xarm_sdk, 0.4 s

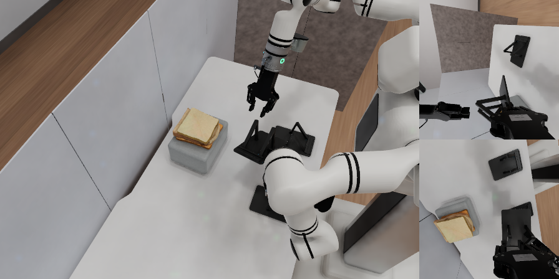R 351 7 312, 7 34 -94, -94 34 6, 33. L 286 75 223, 44 -83 -35, -6 36 -93, 4. Camera 262 628 1021, 21 -55 -81, -94 -35 0
right.set_servo_cartesian([350.6, 7.4, 311.6, 176.6, 19.9, -110.8])
right.set_gripper_position(458)
left.set_servo_cartesian([286.4, 74.8, 222.6, -110.7, 6.1, -154.3])
left.set_gripper_position(55)

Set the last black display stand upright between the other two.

right.set_servo_cartesian([350.8, 10.1, 307.0, 174.9, 19.7, -110.9])
right.set_gripper_position(461)
left.set_servo_cartesian([284.9, 73.2, 221.6, -110.5, 6.0, -154.5])
left.set_gripper_position(0)
